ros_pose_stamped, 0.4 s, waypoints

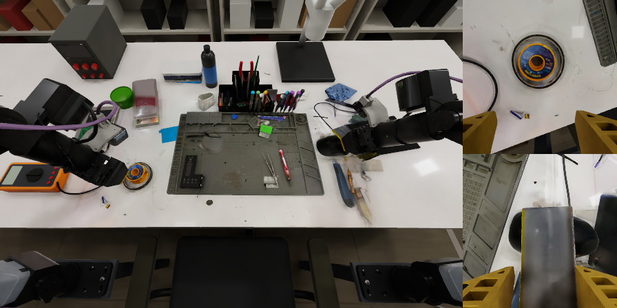R 341 -337 85, 38 19 -90, 35 -93 -4, 47. L 239 303 117, 15 -6 -99, -42 -91 -1, 63. Camera 61 -3 542, 46 2 -89, 1 -100 -1
right_pose: {position: {x: 0.3415, y: -0.3366, z: 0.0851}, orientation: {x: -0.961, y: -0.171, z: -0.210, w: 0.059}}
right_gripper: {position: 0.0467}
left_pose: {position: {x: 0.2393, y: 0.3034, z: 0.1168}, orientation: {x: 0.974, y: -0.213, z: 0.079, w: 0.014}}
left_gripper: {position: 0.0626}

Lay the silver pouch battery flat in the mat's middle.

right_pose: {position: {x: 0.3360, y: -0.1789, z: 0.1008}, orientation: {x: -0.952, y: -0.136, z: -0.273, w: 0.038}}
right_gripper: {position: 0.0365}
left_pose: {position: {x: 0.2392, y: 0.3033, z: 0.1168}, orientation: {x: 0.974, y: -0.213, z: 0.079, w: 0.014}}
